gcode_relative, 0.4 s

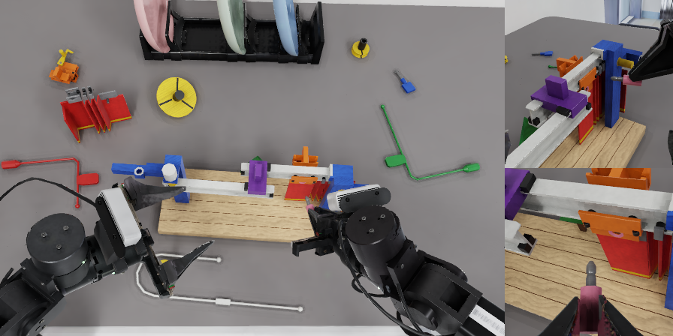R 233 -124 166, 66 40 -64, 29 -92 -27, 11. L 204 67 229, 47 -85 -22, -88 -48 -3, 85. Camera -5 9 853, 42 -4 -91, 0 -100 4

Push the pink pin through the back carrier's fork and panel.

T1 G91 G1 X11.9 Y7.0 Z-16.7 A-3.8 B3.1 C-10.2 S0.0
T2 G91 G1 X0.0 Y0.0 Z0.0 A0.0 B0.0 C0.0 S85.8
